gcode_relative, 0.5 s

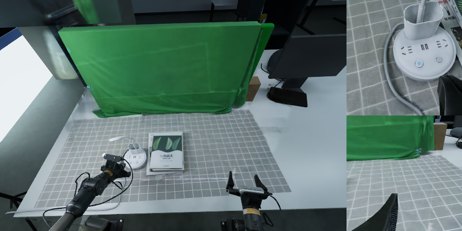R 182 -324 182, 98 -15 -15, -14 -99 2, 100. L 253 245 132, 66 -14 -74, -22 -98 -1, 0. Camera -46 -36 868, 65 3 -76, 1 -100 -3

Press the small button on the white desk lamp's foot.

T2 G91 G1 X28.9 Y-15.3 Z-41.1 A1.8 B10.2 C-2.0 S0.0
